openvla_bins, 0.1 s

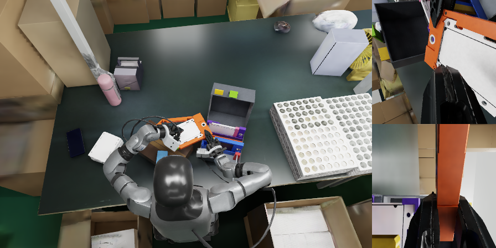R 93 40 1057, -42 -79 44, -3 -47 -88, 14. L -20 29 977, 73 -4 68, -44 74 52, 0. Camera 1120, -2 -47 -88

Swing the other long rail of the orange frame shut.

128 128 128 128 128 128 0 124 120 132 128 125 126 0
